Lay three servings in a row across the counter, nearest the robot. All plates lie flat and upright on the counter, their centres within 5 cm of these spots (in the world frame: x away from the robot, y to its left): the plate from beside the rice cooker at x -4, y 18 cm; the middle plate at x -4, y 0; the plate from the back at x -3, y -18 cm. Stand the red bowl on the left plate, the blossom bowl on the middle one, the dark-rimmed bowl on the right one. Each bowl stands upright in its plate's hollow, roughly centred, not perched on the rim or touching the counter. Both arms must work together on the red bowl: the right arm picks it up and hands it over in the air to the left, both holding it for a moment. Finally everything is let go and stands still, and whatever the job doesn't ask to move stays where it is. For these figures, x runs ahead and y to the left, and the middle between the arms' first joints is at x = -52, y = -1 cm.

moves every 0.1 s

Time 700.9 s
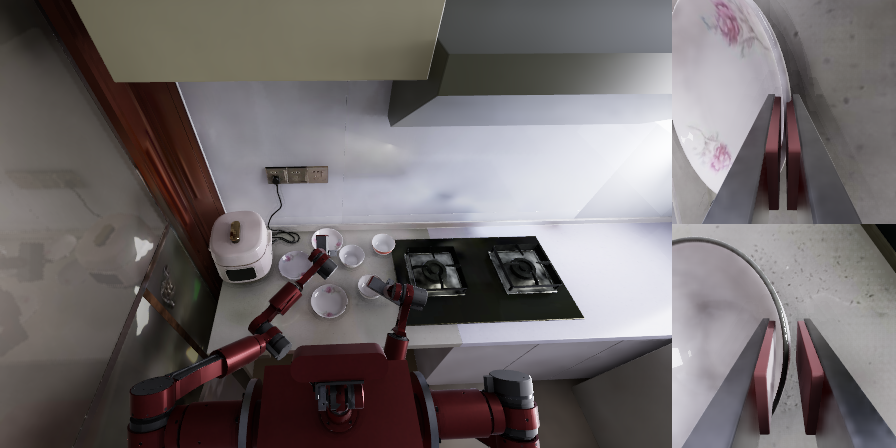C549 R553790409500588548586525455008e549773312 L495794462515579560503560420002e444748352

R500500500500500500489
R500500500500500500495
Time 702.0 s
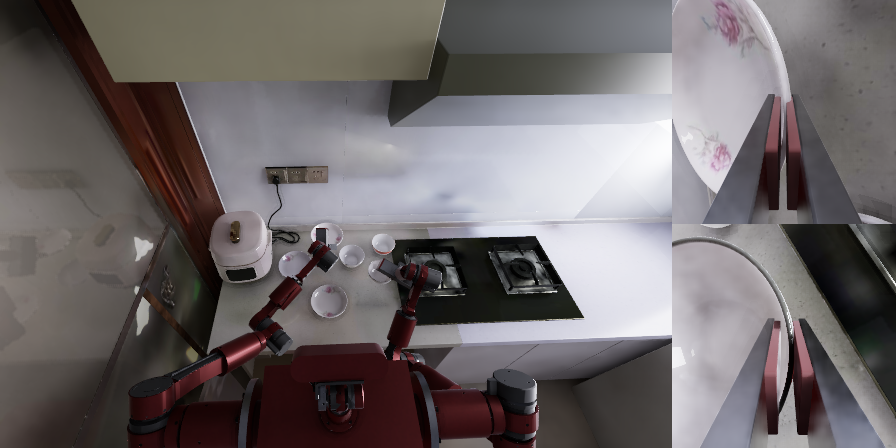C549 R565774420500588547586524455006e554766332 L495783462514579559503559420002e445745354

R542493538
R534495530
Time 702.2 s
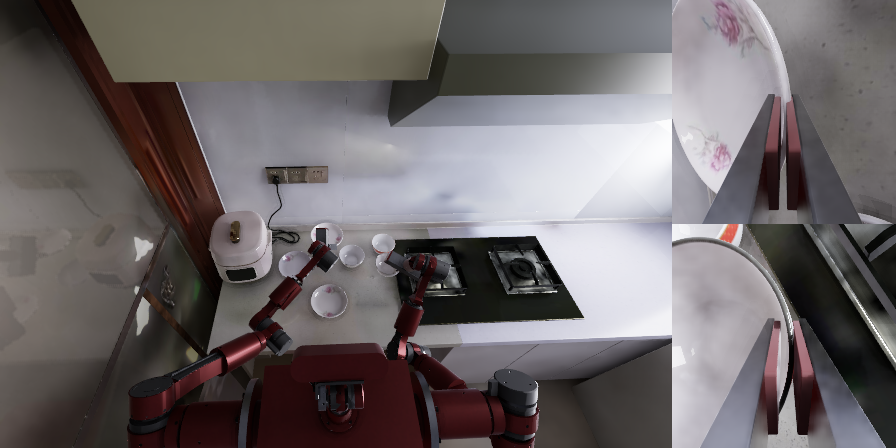C549 R573773428500588547586524455006e560764339 L495783462514579559503559420002e445745354

R526496523
R513498512
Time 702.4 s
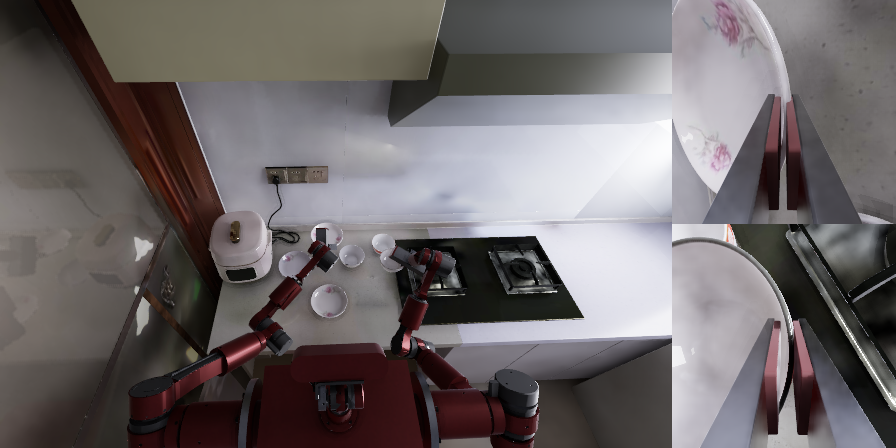C549 R577773432500588547586524455006e563763343 L495783462514579559503559420002e445745354

R504498504
hold
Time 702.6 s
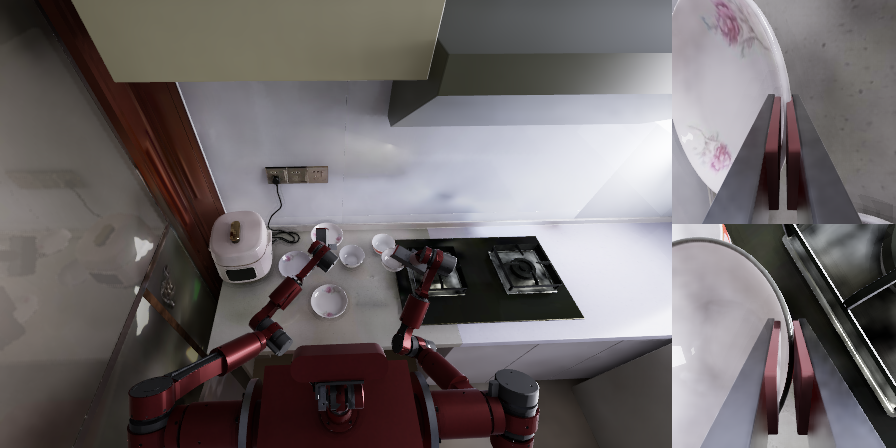C549 R578773432500588547586524455006e563763344 L495783462514579559503559420002e445745354

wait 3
L505486490500506500498
L509472481500512500498
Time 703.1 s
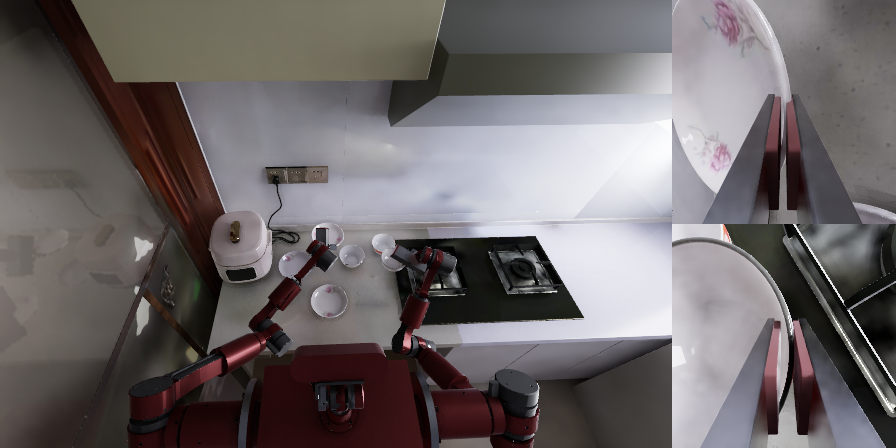C549 R578773432500588547586524455006e563763344 L496779459518580558498559419002e444746353

L516477464500517500498
L522487449500519500498
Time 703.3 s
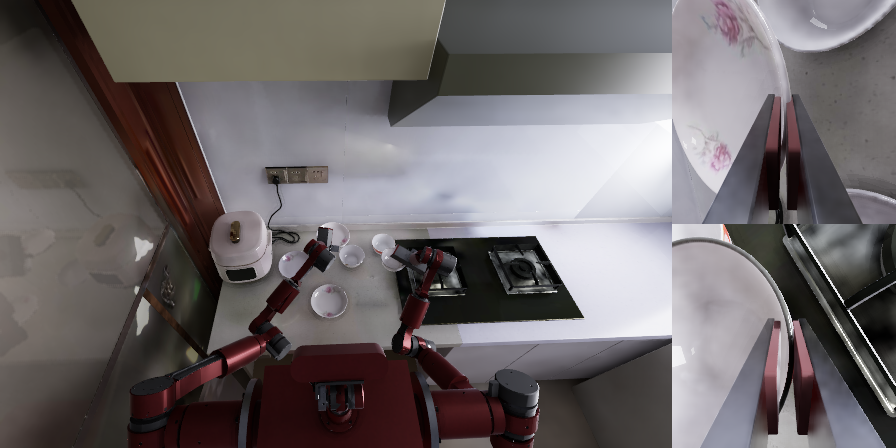C549 R578773432500588547586524455006e563762344 L501774451526579556487560421002e444750351

L524498441499519500498
L524501441499519500498
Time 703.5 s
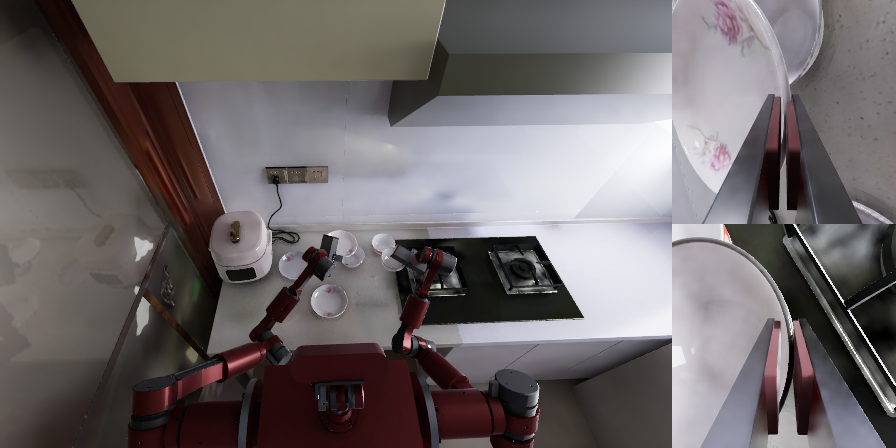C549 R578773432500588547586524455006e563762344 L506773439533579551475559423002e444755346

L525502440499519499498
L525502440499519499498
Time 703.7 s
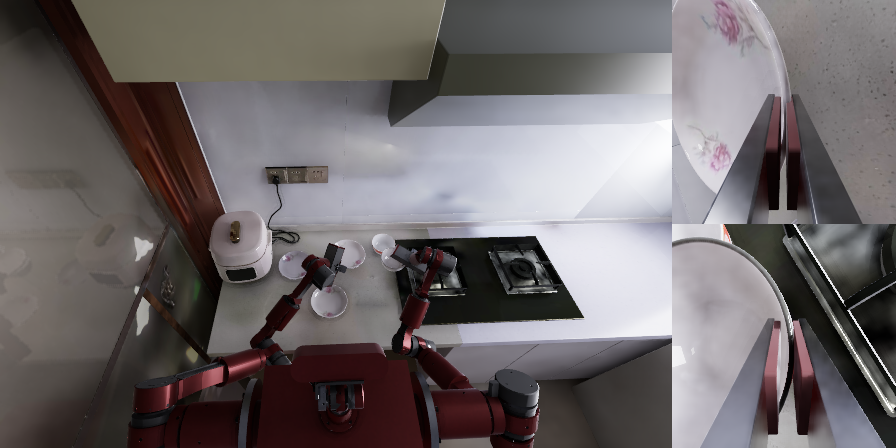C549 R578773432500588547586524455006e563762344 L512773426540580545465559427002e444760342

L525502441499519500498
L525501441499519500498
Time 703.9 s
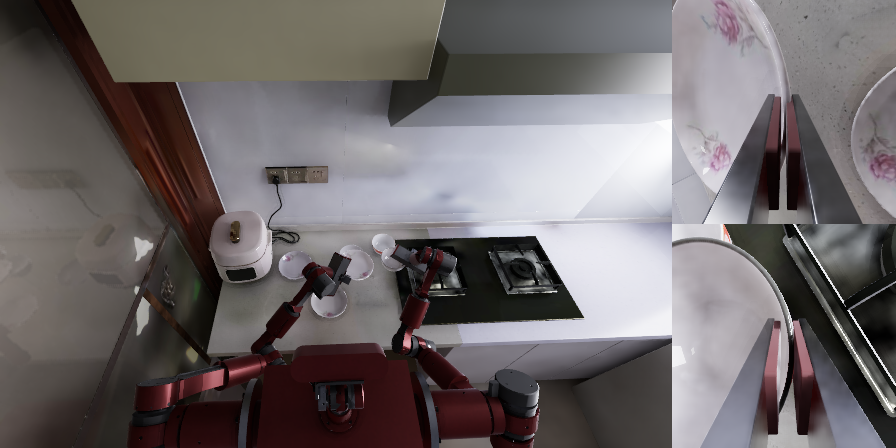C549 R578773432500588547586524455006e563762344 L518774414546580538455558433002e445763338

L524504443500520500498e495513489
L523508445500520500498e494512491
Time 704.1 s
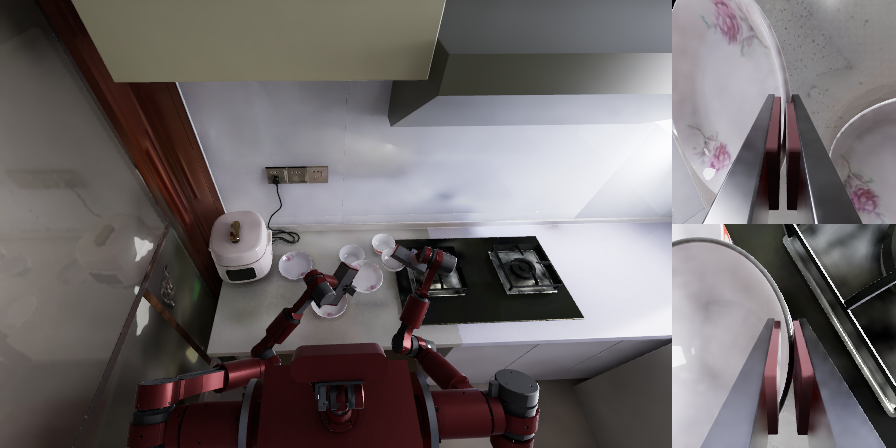C549 R578773432500588547586524455006e563762344 L524774402552580531445559440002e444766336

L514522465499517500498
L507533483499515500498
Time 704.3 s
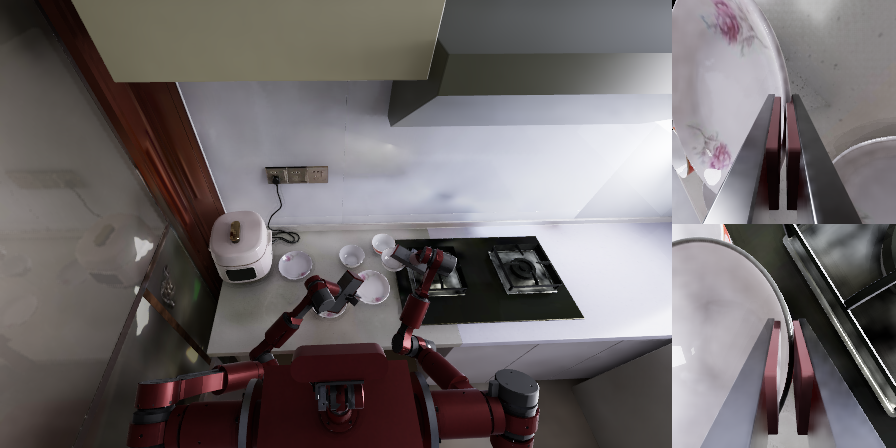C549 R578773432500588547586524455006e563762344 L527779396556580524438559448002e442768335

L501534494500512500498
L500532497499510500498
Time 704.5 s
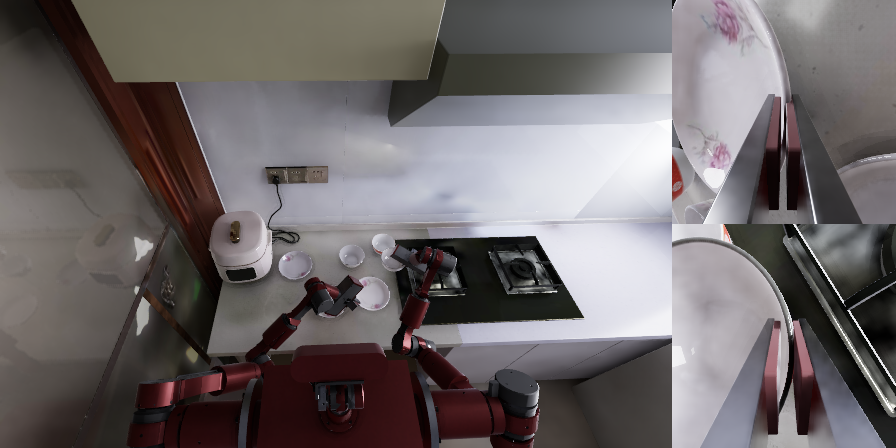C549 R578773432500588547586524455006e563762344 L527787395557580518433558454002e439770334

L500524500499506500498
L500517500500503500498
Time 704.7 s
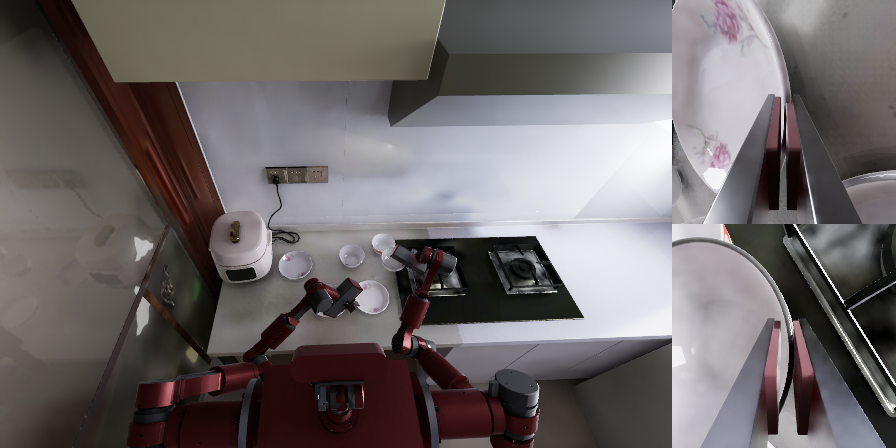C549 R578773432500588547586524455006e563762344 L527792395557580516431558456002e437771334

L500512500
L500510500
